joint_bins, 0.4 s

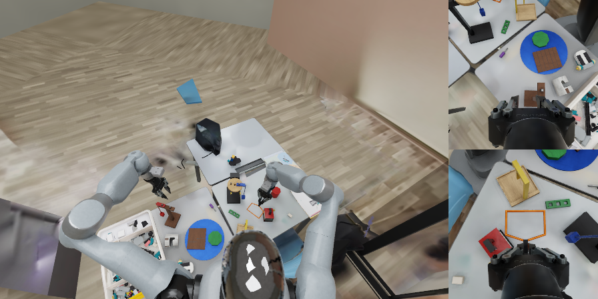R joints 45 73 -119 66 37 32 -52, 510 -149 86, -21 16 -97, 59 80 1, 10. L joints 99 36 -50 -82 -45 -12 71, 450 381 266, -6 -29 -96, -98 21 0, 37. Camera -56 63 1292, 64 2 -77, 5 -100 1

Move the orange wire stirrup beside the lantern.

117 131 144 130 92 128 133 0 128 128 128 128 128 128 128 95
